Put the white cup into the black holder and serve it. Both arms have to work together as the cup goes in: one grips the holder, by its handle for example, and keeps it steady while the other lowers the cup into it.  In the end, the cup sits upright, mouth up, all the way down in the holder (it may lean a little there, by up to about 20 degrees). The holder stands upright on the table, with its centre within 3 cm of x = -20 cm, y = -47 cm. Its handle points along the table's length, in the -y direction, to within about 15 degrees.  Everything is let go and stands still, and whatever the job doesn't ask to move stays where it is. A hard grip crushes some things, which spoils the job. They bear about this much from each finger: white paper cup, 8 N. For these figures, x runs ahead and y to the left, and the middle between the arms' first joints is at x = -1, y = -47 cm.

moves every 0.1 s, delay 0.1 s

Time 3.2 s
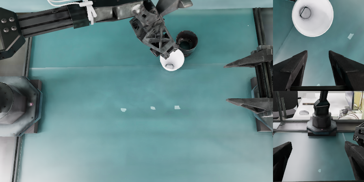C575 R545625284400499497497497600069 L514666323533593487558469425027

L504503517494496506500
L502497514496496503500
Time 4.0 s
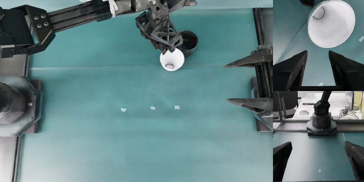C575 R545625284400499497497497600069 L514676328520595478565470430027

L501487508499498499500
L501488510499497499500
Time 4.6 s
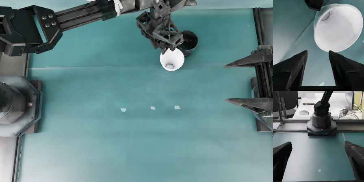C575 R545625284400499497497497600069 L514679330517596475567471432027

L501480506501498496500
L501480505501498496500
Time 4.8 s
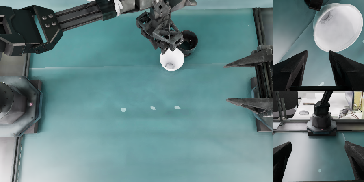C575 R545625284400499497497497600069 L514679330517595475567471432027

L501481505501498496500
L502482503502499497500
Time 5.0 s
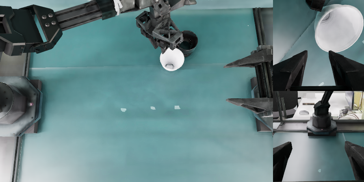C575 R545625284400499497497497600069 L514678330518595475568470433027

L502486501
L501493500
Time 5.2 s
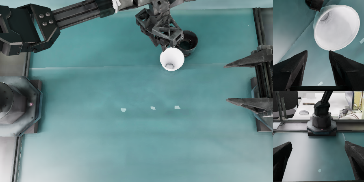C575 R545625284400499497497497600069 L515675331519595476568470433027

L500497500
hold
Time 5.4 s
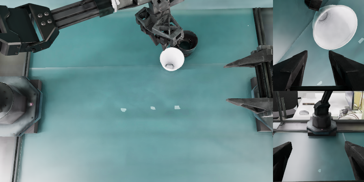C575 R545625284400499497497497600069 L515674331520595477567469433027

hold
hold
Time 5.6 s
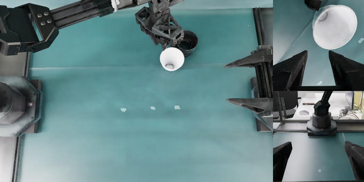C575 R545625284400499497497497600069 L515674331520595477567470433027

hold
L502506500
L503513502
L505520502
L505526501
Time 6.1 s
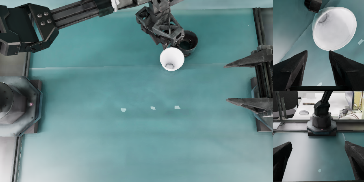C575 R545625284400499497497497600069 L516674332522595478567469433027

L504530500
L503527498
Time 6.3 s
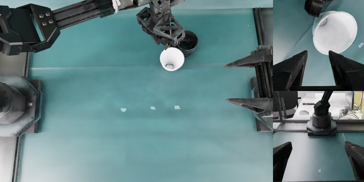C575 R545625284400499497497497600069 L516677332522595478567469433027

L502525498
L501525496498501502500
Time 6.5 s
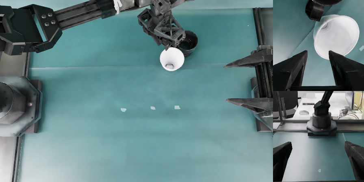C575 R545625284400499497497497600069 L517679333522595479567469433027

L500525496498501502500
L499525495498501503500
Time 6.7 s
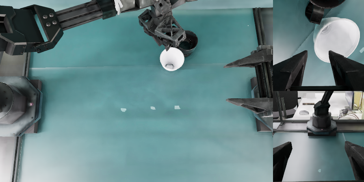C575 R545625284400499497497497600069 L518680333524595479567468433027

L499526494498501503500
L498524494498501504500
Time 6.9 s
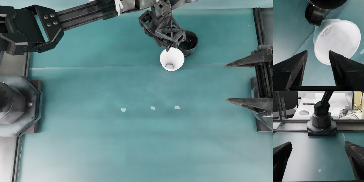C575 R545625284400499497497497600069 L518681333524595479567468433027

L498523494498502504500
L498521495498502503500
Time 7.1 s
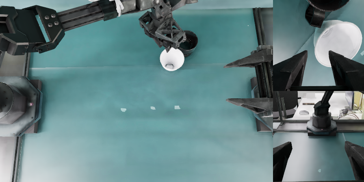C575 R545625284400499497497497600069 L518682332523595478567468433027

L498519494498501503500
L499517494498501503500
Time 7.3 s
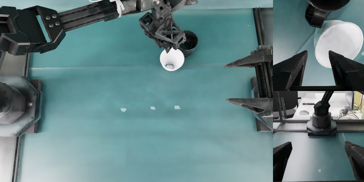C575 R545625284400499497497497600069 L518682332523595478567468433027

L498517495499501503500
L498518495498501503500
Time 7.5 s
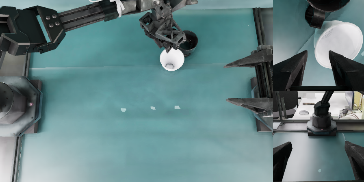C575 R545625284400499497497497600069 L518682332523595478567468433027

L497518496499501503500
L498513496499501503500
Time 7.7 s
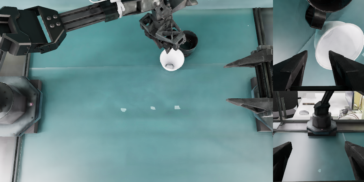C575 R545625284400499497497497600069 L518685332522595477567469433027

L498508497499501502478
L499504498499501501478
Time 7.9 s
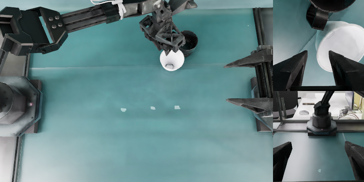C575 R545625284400499497497497600069 L518686331520595477568469433015

L500500499500500500491
hold
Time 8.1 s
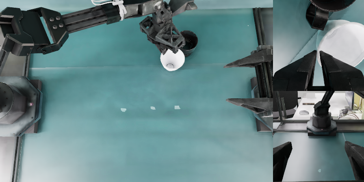C575 R545625284400499497497497600069 L518687331520595477567469433002

hold
hold
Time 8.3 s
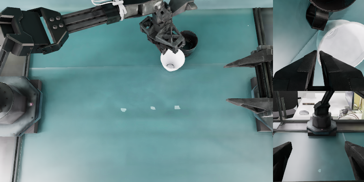C575 R545625284400499497497497600069 L518687331520595477567469433002

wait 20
R497501501501500498500 L500493500
R494502502502501496500 L500486500
R487503504504502492495 L499472496
